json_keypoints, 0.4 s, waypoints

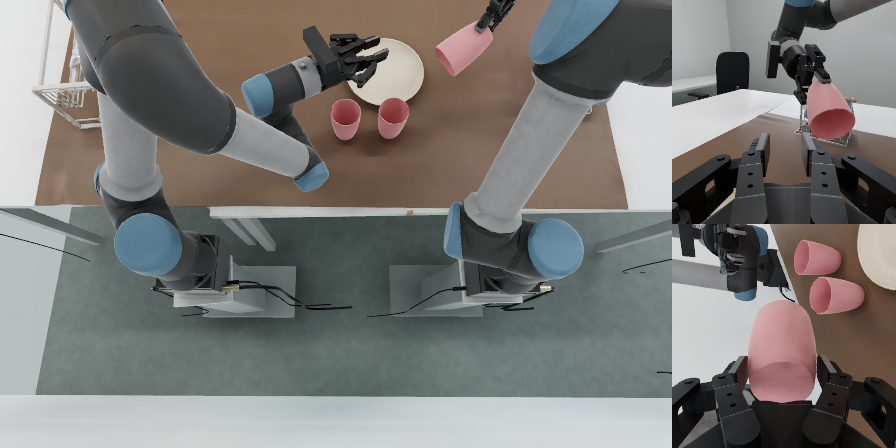R 475 -284 271, -68 61 -41, 33 -25 -91, 60. L 427 -54 273, 50 -86 -10, -87 -50 0, 29. Camera -156 25 973, 26 1 -97, 1 -100 0
{"right": {"points": [556.7, -357.1, 320.5, 462.2, -274.1, 307.4, 488.6, -294.3, 234.4]}, "left": {"points": [367.6, 49.0, 285.2, 406.0, -66.7, 273.2, 448.5, -42.2, 273.1]}}

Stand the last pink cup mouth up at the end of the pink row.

{"right": {"points": [557.3, -270.1, 277.3, 469.4, -187.5, 293.1, 474.5, -184.2, 253.3]}, "left": {"points": [366.3, 57.3, 276.1, 405.2, -58.9, 276.7, 447.8, -34.1, 276.7]}}
